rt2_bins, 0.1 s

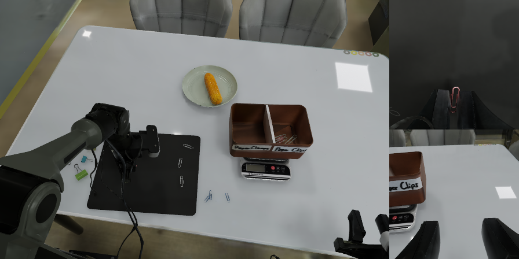R 191 -289 177, 95 0 -32, 1 -100 3, 36. L 275 263 54, -3 0 -100, -96 -29 3, 5. Camera 4 35 733, 52 9 -85, 18 -98 0

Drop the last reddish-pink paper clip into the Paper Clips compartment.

0 128 128 128 128 128 128 145 129 120 131 125 126 130 250
